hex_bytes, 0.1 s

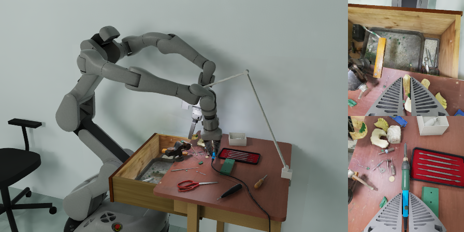R 204 768 1544, 15 95 27, 97 -9 -23, 14. L 93 756 1741, -23 97 -3, 18 8 98, 17. Camera 822, 0 34 94, 100 0 0

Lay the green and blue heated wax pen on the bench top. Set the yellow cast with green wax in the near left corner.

80A7FC7F8800800800EE07FF80E7FC800800800E67
